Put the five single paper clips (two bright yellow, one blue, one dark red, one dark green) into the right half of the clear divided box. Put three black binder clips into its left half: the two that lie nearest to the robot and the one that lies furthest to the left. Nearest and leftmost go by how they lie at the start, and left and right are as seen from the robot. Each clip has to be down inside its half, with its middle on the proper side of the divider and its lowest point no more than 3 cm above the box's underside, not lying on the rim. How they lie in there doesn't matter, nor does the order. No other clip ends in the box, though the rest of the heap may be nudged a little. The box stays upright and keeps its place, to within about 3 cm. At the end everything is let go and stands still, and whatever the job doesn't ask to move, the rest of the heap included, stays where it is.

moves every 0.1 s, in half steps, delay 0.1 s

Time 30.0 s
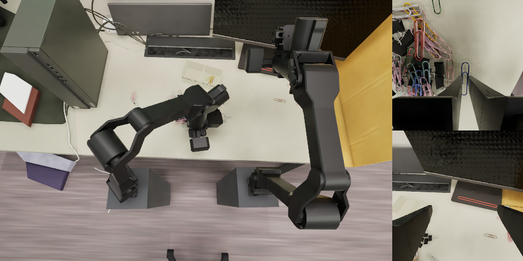C571 R558626355499566576600499502087 L502684313497600498515499401006

hold
hold
L504490511500498500495
L507482521501496498495
L518454562505490494495
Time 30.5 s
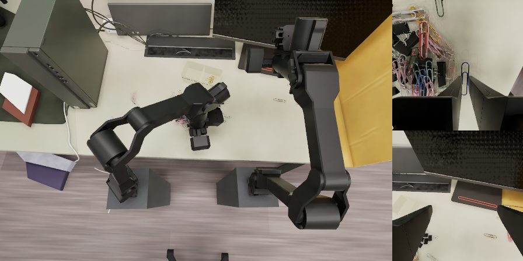C571 R558626355499566576600499502087 L503683315497600499517499401006

L526434597509484491495
L536446627511480487495
L539468635512480488495
L539488637512478488495
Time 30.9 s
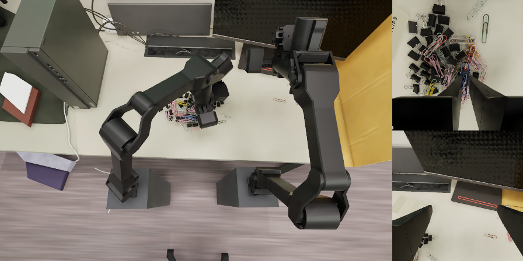C571 R558626355499566576600499502087 L509674335504600504527503404006

L539494639513478486495
L537504634513478486495
L538508632515480487495
L527526596512484490495
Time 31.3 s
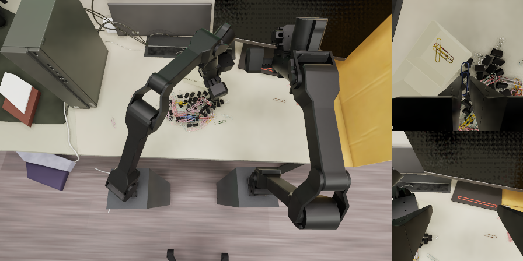C571 R558626355499566576600499502087 L518675366512598516544510410006

L518540562508490493495
L509550527501496498495
L502548510
L500534500497500501514
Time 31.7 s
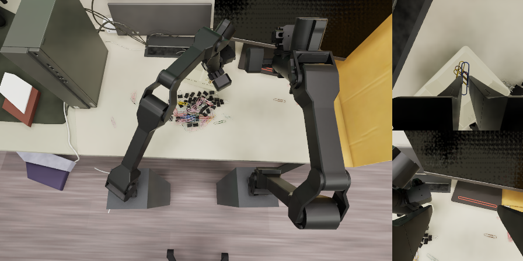C571 R558626355499566576600499502087 L520683373513597519548511413006

L500520500497500501512
L499506502500500500511
L500500500500500500495
hold
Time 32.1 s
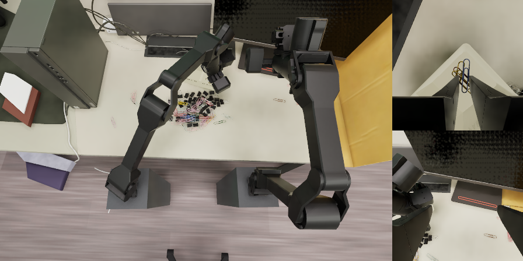C571 R558626355499566575600499502087 L520687373513597518548510413016

hold
hold
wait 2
L500492500
L500484500
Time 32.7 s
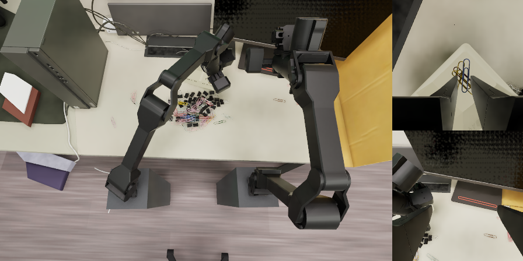C571 R558626355499566575600499502087 L520686373513597518548510413016

L500462500504500497500
L500444500507498495500
L494448481500488496500
L489460463490476497500
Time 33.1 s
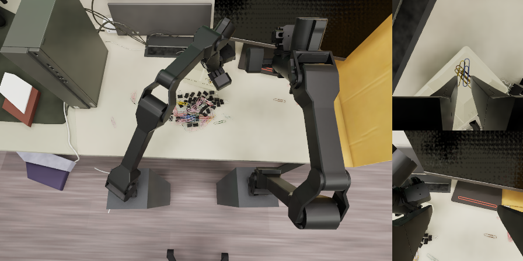C571 R558626355499566575600499502087 L520677373515597521550511414016

L476482426479452498506
L468494397473434500506
L462502379473422500507
L462506374476418499500
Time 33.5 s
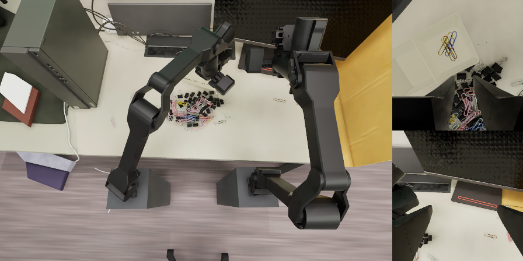C571 R558626355499566575600499502087 L515674357508599512577501436023

L460522373478416500507
L460538373480416504500
L464548387484424505506
L470548398488434507500
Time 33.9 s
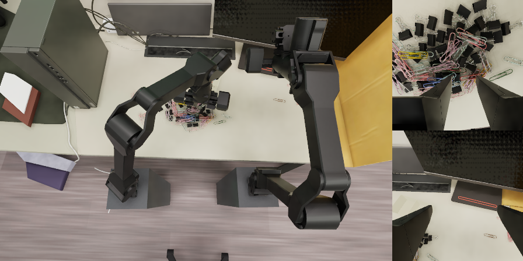C571 R558626355499566575600499502087 L506679329500600500600500495031

L481534435491458505500
L488518465495476502500
L496506489500492500500
L497502496
